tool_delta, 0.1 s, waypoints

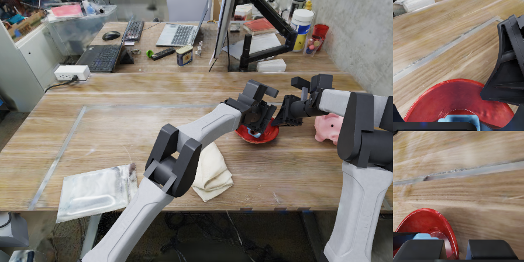R 283 596 599, -48 67 57, 86 48 16, 3. L 212 593 595, 52 59 62, 76 0 -64, 53. Camera 639, 0 72 69, 100 1 0

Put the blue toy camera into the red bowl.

R500500499500500501497 L493500497500496500517
